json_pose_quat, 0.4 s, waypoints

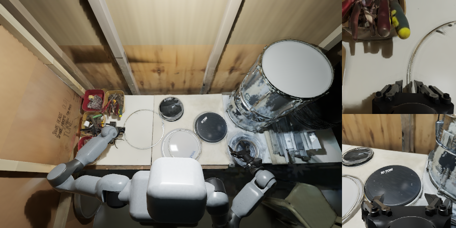R 297 -449 183, 75 31 -59, 37 -93 -2, 89. L 438 388 21, 42 -1 -91, -3 -100 -1, 27. Camera 59 -26 1381, 35 2 -94, 3 -100 -1
{"right": {"position": [0.297, -0.449, 0.183], "rotation": [0.092, -0.877, -0.163, -0.443], "gripper": 0.089}, "left": {"position": [0.438, 0.388, 0.021], "rotation": [0.001, 0.976, -0.017, 0.216], "gripper": 0.027}}

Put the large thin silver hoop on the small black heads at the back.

{"left": {"position": [0.437, 0.387, 0.009], "rotation": [0.002, 0.976, -0.017, 0.215], "gripper": 0.026}}
